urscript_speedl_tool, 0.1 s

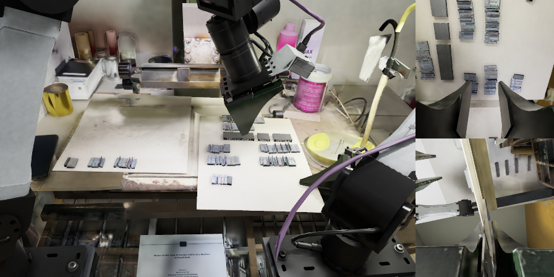R 207 416 427, -92 14 36, 7 98 -19, 8. L 85 327 496, 45 89 -4, 2 -5 -100, 36. Camera 416, 3 60 80, 100 -4 0

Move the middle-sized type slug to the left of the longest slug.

speedl(in_tool([-0.022, 0.002, -0.007, 0.04, -0.02, -0.02]), a=5) # right
rq_move(255) # right
speedl(in_tool([0.025, -0.005, 0.022, 0.00, 0.00, 0.00]), a=5) # left
rq_move(154) # left
